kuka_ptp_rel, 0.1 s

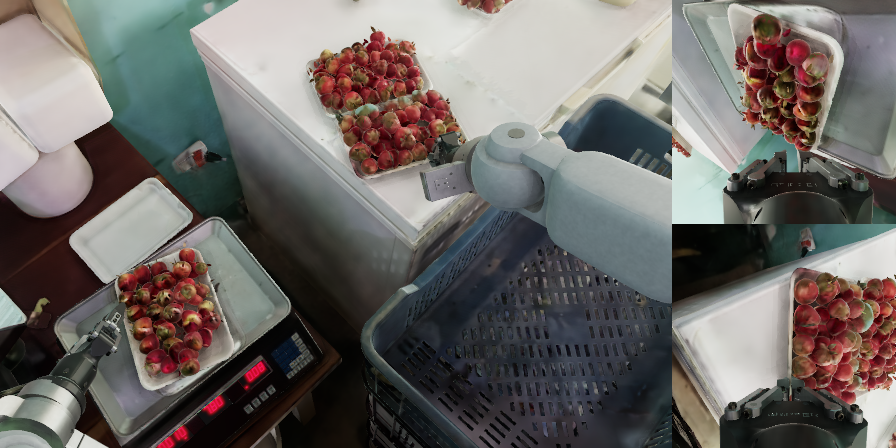R joints -152 -64 95 78 15 -21 -30, 700 -60 215, 57 25 -78, 70 36 62, 3. L joints 154 -26 -71 -136 69 22 26, 373 389 199, 82 6 -57, -45 69 -57, 14. Camera 153 26 979, 46 7 -88, 14 -99 0

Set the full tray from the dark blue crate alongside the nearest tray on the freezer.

R: PTP_REL {A1 0.00, A2 -0.05, A3 -0.02, A4 -0.11, A5 0.01, A6 0.06, A7 0.02}
R: GRIP(0.0)
L: GRIP(13.2)
